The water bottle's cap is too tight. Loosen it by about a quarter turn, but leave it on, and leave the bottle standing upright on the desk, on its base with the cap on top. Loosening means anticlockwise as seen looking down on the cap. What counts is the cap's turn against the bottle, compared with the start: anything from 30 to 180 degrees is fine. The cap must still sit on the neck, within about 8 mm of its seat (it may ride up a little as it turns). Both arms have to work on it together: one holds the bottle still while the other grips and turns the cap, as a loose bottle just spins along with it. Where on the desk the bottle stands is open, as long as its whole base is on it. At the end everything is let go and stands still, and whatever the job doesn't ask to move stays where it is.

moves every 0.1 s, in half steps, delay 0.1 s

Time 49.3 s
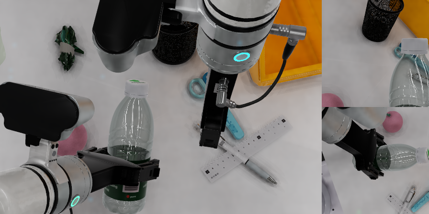C565 R513633308500600500517500599053e561569299 L489667307541579545589475462059e417603233

R472500493e482478502 L498490498535506489490e499500405
R474498496 L500492496535506489490
R474500494 L500496498533504489490
R473502489 L500496498533506489490
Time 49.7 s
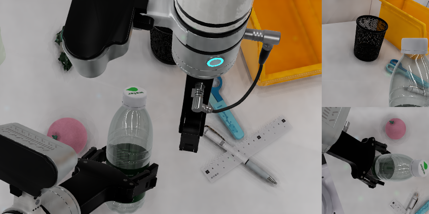C565 R508633307500600500517500599053e558567299 L489666307548565559586479453059e416603217

R473502491 L500496502535508489490
R475502492 L500498500537508489490
R475502492 L502498502537508489490
R477504492e478486496 L504498502533508489490
